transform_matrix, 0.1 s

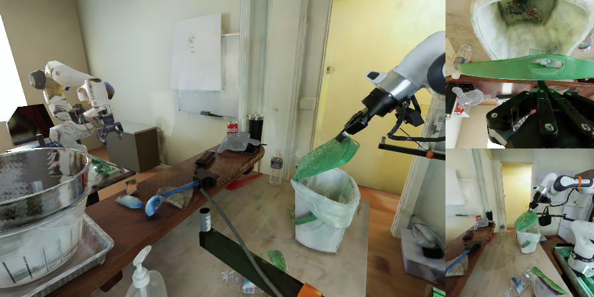R 414 -167 375, 55 19 -81, -28 96 4, 0. Camera 259 590 580, 61 -72 -34, -76 -65 0
matrix: -0.787 -0.282 0.549 0.414 -0.210 0.959 0.192 -0.167 -0.581 0.035 -0.813 0.375; gripper: 0.000

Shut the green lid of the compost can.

matrix: -0.850 -0.279 0.447 0.390 -0.245 0.960 0.134 -0.173 -0.466 0.004 -0.885 0.339
